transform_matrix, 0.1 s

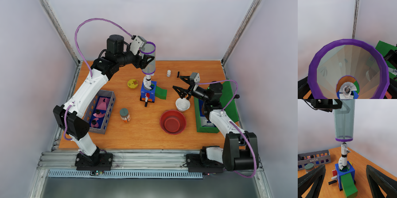R 337 -151 286, 54 84 0, 84 -54 1, 68. L 423 9 405, 56 -76 -32, -80 -60 2, 74. Camera -160 -12 966, 51 2 -86, 1 -100 -1
right matrix: -0.006 0.841 0.540 0.337 0.002 -0.540 0.841 -0.151 1.000 0.006 0.001 0.286; gripper: 0.068
left matrix: 0.204 -0.802 0.561 0.423 -0.245 -0.596 -0.764 0.009 0.948 0.019 -0.318 0.405; gripper: 0.074

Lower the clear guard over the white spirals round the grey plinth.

right matrix: -0.005 0.842 0.539 0.337 0.002 -0.539 0.842 -0.151 1.000 0.005 0.000 0.286; gripper: 0.069
left matrix: 0.204 -0.802 0.561 0.424 -0.251 -0.597 -0.762 0.008 0.946 0.015 -0.323 0.397; gripper: 0.073
